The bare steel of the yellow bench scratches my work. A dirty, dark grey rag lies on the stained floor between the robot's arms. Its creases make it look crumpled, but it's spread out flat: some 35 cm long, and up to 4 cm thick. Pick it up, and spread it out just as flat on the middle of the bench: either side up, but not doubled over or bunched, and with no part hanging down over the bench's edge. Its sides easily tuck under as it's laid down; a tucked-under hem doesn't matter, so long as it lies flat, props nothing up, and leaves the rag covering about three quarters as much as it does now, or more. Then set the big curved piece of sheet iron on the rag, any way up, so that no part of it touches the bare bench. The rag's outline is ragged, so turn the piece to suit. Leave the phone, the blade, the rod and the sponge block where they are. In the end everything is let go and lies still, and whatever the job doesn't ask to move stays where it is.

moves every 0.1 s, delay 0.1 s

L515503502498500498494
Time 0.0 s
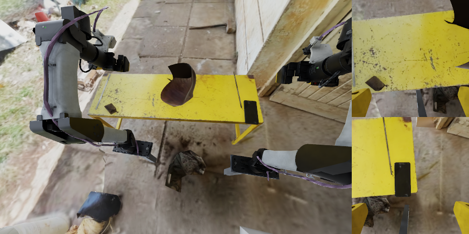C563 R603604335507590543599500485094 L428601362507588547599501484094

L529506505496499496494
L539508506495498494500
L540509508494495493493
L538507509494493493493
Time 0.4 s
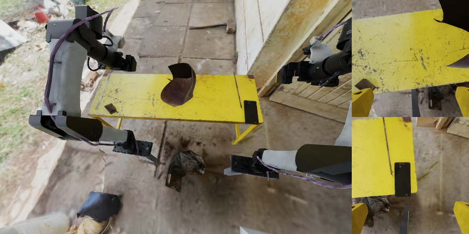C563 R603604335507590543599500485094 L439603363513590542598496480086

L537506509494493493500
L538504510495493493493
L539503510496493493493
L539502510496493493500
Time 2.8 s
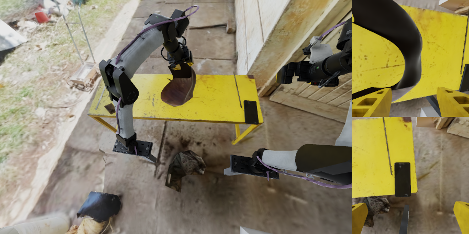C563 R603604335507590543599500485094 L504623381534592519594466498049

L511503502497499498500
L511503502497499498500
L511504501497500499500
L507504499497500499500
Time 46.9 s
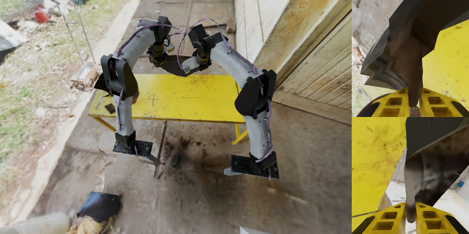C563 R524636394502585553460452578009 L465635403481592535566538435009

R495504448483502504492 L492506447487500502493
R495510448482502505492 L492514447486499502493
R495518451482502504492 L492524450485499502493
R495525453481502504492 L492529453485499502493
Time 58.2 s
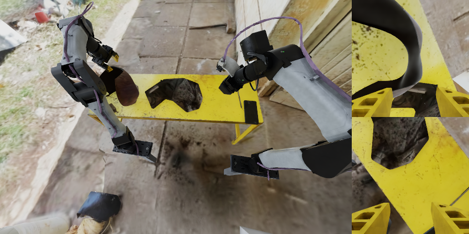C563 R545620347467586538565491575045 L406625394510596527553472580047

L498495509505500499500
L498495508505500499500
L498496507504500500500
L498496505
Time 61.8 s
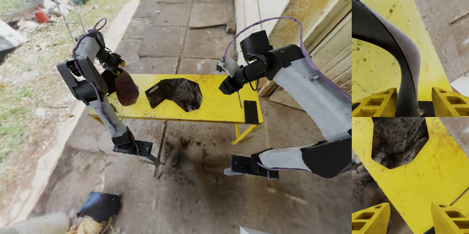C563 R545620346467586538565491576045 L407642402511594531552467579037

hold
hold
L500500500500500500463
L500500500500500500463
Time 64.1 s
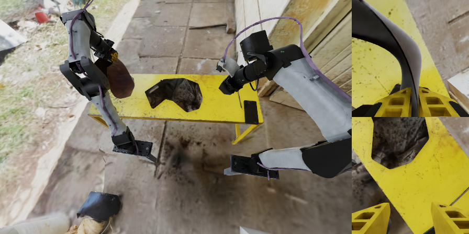C563 R545620346467586538565491576045 L407623402511595529551470580006

L500493499
L500495499
L500496499
L500496499
L500496500
L500496500
L500496500
L500496500
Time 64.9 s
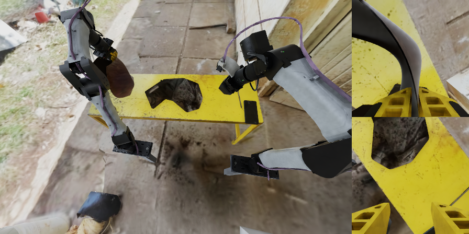C563 R545620346467586538565491576045 L407622402511595530551469580006

L500497500
hold
hold
hold
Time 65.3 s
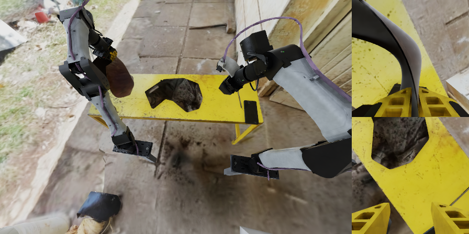C563 R545620346467586538565491576045 L407621402511595531552468580006

hold
L515500499
L530500497
L538501496
L543503496500501500496
L541506498
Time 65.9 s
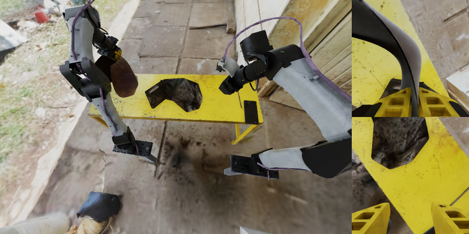C563 R545620346467586538565491576045 L417619401511594531554468578006

L537509499
L535510500499497502496
L536509499499496502496
L537508499499497502496
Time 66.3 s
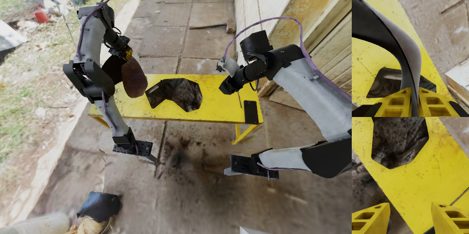C563 R545620346467586538565491576045 L431619399512594531555468577006

L539508498499497502496
L538508498499497502496
L538509498499496502496
L524509499499496502496
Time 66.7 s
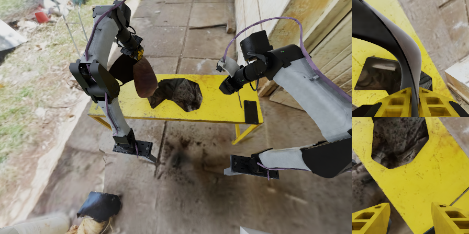C563 R545620346467586538565491576045 L448618398511594532557468576006

L524511500499496502496
L527512500499496503496
L534514500499496504496
L527514501499497503496
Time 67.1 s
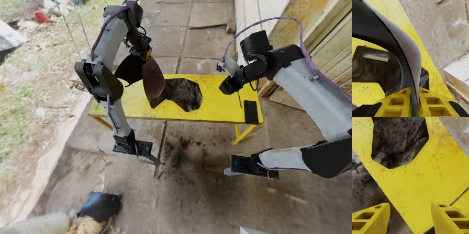C563 R545620346467586538565491576045 L456618396510594532556468576006

L530515503499497502496
L531517506499497502496
L534519507499497504496
L541522506498497504496
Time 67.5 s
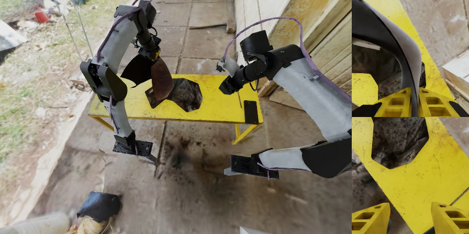C563 R545620346467586538565491576045 L467618394510594533557467575006

L544524504497498504496
L539524503497497504496
L536525502496496505496
L535525500496496505496
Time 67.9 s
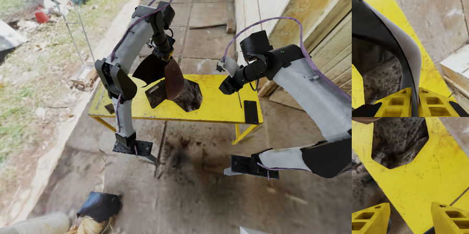C563 R545620346467586538565491576045 L483620394511593534558466574006

L531525501496496506496
L523533501496497506496
L515539500496497506496
L509542501496497506496
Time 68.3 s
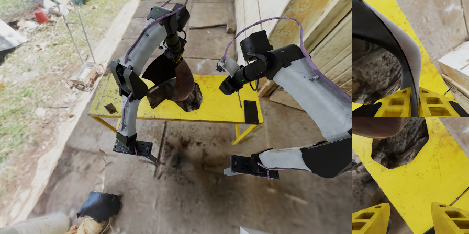C563 R545620346467586538565491576045 L496623392511594533558467574006

L506538504497497506496
L504530507500498504496
L502527508501498503496
L499529506500498504496
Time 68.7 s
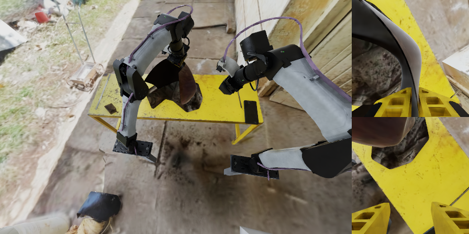C563 R545620346467586538565491576045 L497631393508595531557470576006

L498522503500499503496
L499515503
L499513503
L498512502
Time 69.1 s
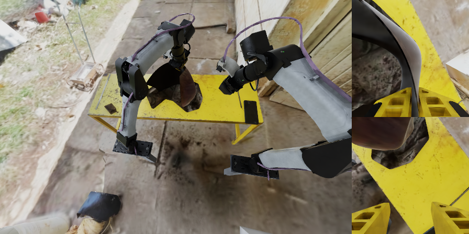C563 R545620346467586538565491576045 L497636393507595530557472577006

L497509501
L497506501
L497505501
L497505501
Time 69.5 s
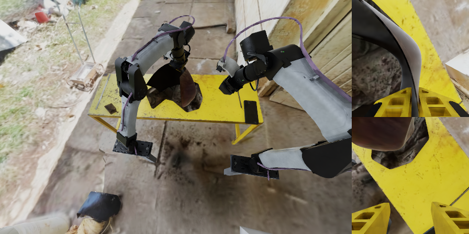C563 R545620346467586538565491576045 L497637393507595531557471577006

L497505500
L496505500
L497505500
L497504500
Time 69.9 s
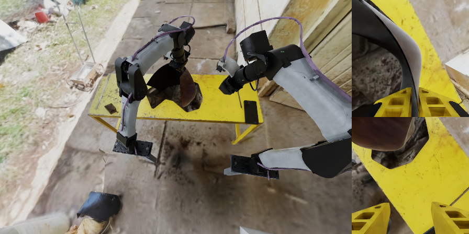C563 R545620346467586538565491576045 L497638394507595531557470576006

L497504500
L497504500
L497503500
L498503500
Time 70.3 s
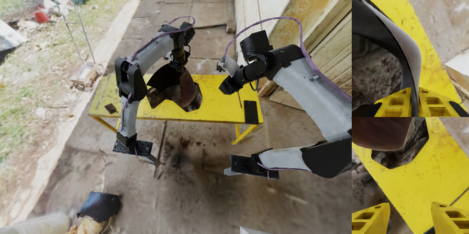C563 R545620346467586538565491576045 L497638393507595532557470576006

L498503500
L498503499
L498503499
L499503499
L499503499
L499502499
L499502500
L499502500
L500502500
L500502501
L500502501
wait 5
L500502500500500500534
L500502500500500500534
L501502500499500500523
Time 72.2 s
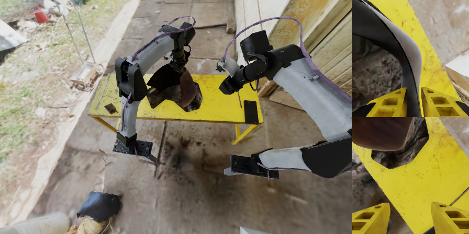C563 R545620346467586538565491576045 L497638394505594533557470576026

L501502498
L502502498
L503502499
L502489494499501498500
L501477490500501498500
L499463484502501497500
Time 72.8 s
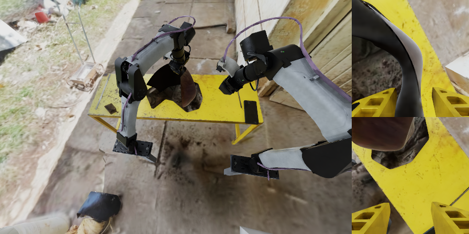C563 R545620346467586538565491576045 L497637394504594533557471576038

L496454478504501496500
L490449469506501494505
L486447463507500493505
L482452459508500493508
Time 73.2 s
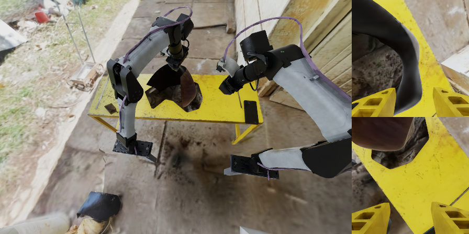C563 R545620346467586538565491576045 L495625388508593537558466574041

L482458461508500494505
L489476475505499496500
L496489490503498497500
hold
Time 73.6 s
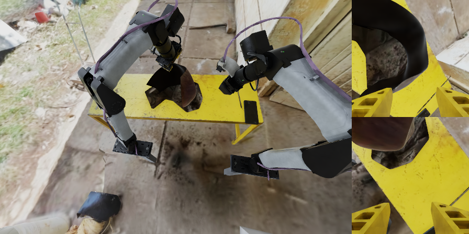C563 R545620346467586538565491576045 L489611376514589543556457570047

L502507501
L502505501
L502504502
L502504502
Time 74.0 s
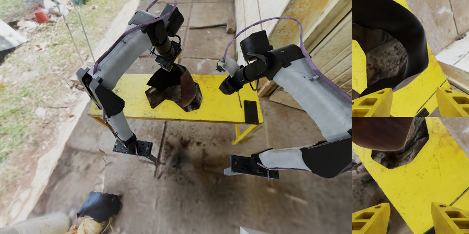C563 R545620346467586538565491576045 L489611376514589543555457571047

L502502502
L502502502
hold
hold
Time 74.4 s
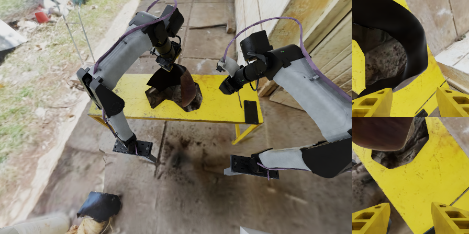C563 R545620346467586538565491576045 L489611376514589544554456572047

hold
hold
hold
hold
hold
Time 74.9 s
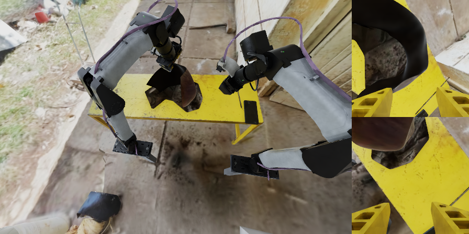C563 R545620346467586538565491576045 L489612376514589544555457572047

hold
hold
hold
hold
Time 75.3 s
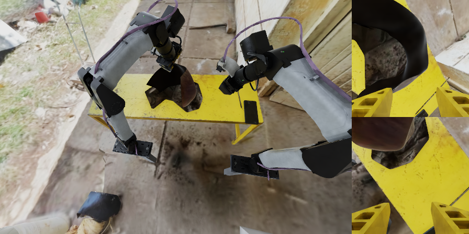C563 R545620346467586538565491576045 L489612376514589544555457572047

hold
hold
hold
hold
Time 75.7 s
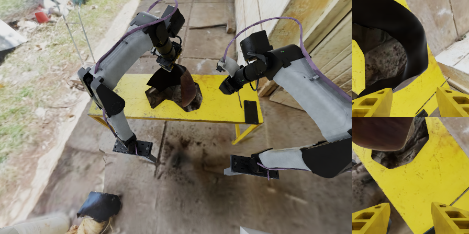C563 R545620346467586538565491576045 L489612376514589544555457572047

hold
hold
hold
hold
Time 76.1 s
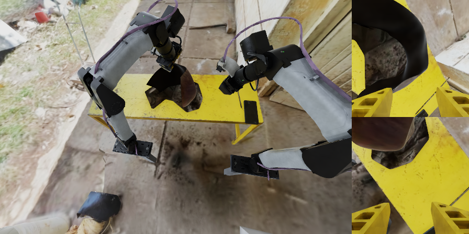C563 R545620346467586538565491576045 L489612376514589544555457572047

done
